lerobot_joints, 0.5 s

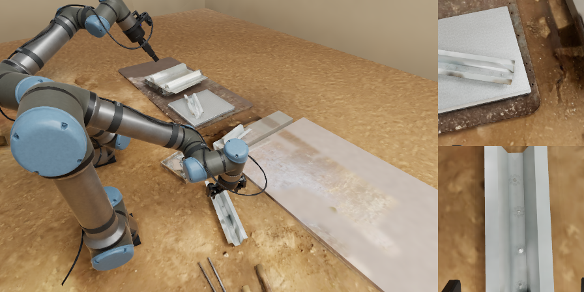R joints -93 -89 -127 -53 105 -84, 411 -334 117, 4 28 -96, 99 -16 0, 87. L joints -46 -54 -109 -86 72 40, 374 306 444, 49 1 -87, 0 -100 -1, 87. Camera 93 -893 909, 35 68 -65, 89 -46 1
{"right_j1.pos": -93.0, "right_j2.pos": -89.2, "right_j3.pos": -127.0, "right_j4.pos": -53.2, "right_j5.pos": 104.9, "right_j6.pos": -83.8, "right_grip.pos": 100, "left_j1.pos": -46.4, "left_j2.pos": -53.6, "left_j3.pos": -108.9, "left_j4.pos": -85.6, "left_j5.pos": 72.1, "left_j6.pos": 40.0, "left_grip.pos": 100}

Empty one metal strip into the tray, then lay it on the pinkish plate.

{"right_j1.pos": -82.4, "right_j2.pos": -95.7, "right_j3.pos": -132.8, "right_j4.pos": -42.7, "right_j5.pos": 88.6, "right_j6.pos": -73.3, "right_grip.pos": 100, "left_j1.pos": -46.4, "left_j2.pos": -53.6, "left_j3.pos": -108.9, "left_j4.pos": -85.6, "left_j5.pos": 72.1, "left_j6.pos": 40.0, "left_grip.pos": 100}
